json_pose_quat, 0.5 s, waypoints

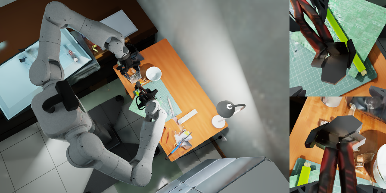R 402 -16 145, 12 72 -69, 93 15 33, 31. L 393 96 185, 5 -54 -84, -86 40 -31, 53. Camera 193 -372 1393, 15 26 -95, 86 -51 0
{"right": {"position": [0.402, -0.016, 0.145], "rotation": [0.178, -0.546, -0.738, -0.354], "gripper": 0.031}, "left": {"position": [0.393, 0.096, 0.185], "rotation": [0.117, 0.483, -0.829, 0.256], "gripper": 0.053}}

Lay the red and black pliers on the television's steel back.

{"right": {"position": [0.403, -0.009, 0.146], "rotation": [0.181, -0.528, -0.753, -0.349], "gripper": 0.000}, "left": {"position": [0.395, 0.093, 0.176], "gripper": 0.052}}
